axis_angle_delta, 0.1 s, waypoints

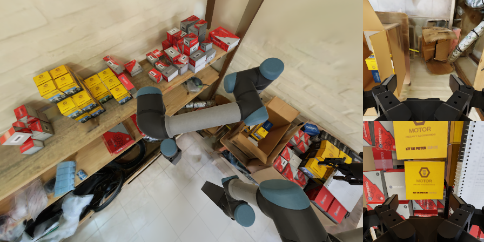R 459 -475 377, -5 9 -99, -17 -98 -8, 85. L 481 102 471, 24 -3 -97, 12 99 0, 85. Camera -56 142 1049, 30 25 -92, 65 -76 1

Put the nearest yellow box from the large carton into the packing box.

right position: 0.0 -0.1 0.1; rotation: -0.62 0.40 -0.67 0.6
left position: -0.1 0.2 0.1; rotation: 0.34 -0.02 0.94 0.4; gripper: 8.5
